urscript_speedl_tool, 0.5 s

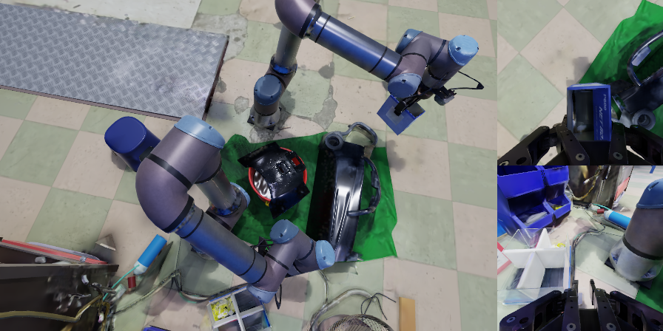R 23 1021 -37, -64 74 -20, -29 1 96, 21. L 604 872 566, 1 100 0, -84 1 -54, 59. Camera 1132, 0 94 35, 100 0 0

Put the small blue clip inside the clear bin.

speedl(in_tool([-0.051, -0.011, 0.096, -0.01, -0.01, 0.00]), a=5) # right
rq_move(193) # right
speedl(in_tool([-0.075, 0.272, -0.086, 0.00, 0.01, 0.22]), a=5) # left
rq_move(84) # left
